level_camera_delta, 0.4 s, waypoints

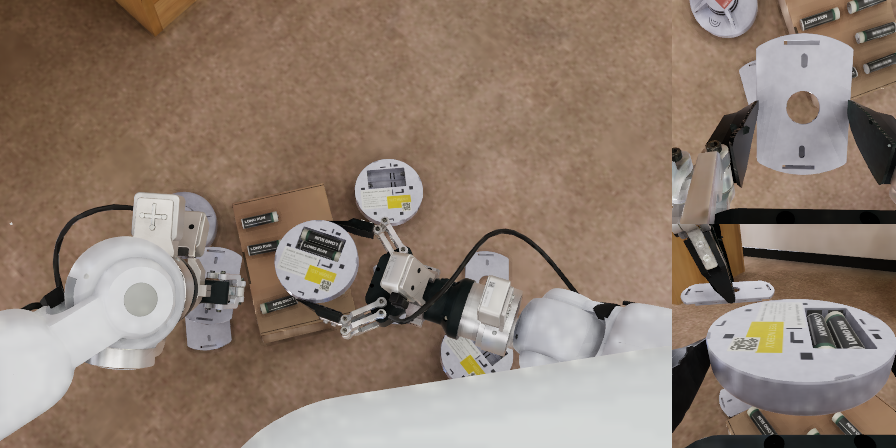R -29 976 262, -92 17 36, 36 0 93, 97. L -146 978 233, 11 97 23, 99 -8 -13, 60. Camera 1192, 0 95 30, 100 0 0

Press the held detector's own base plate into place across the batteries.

R500500500500500500460 L573448518501516496459
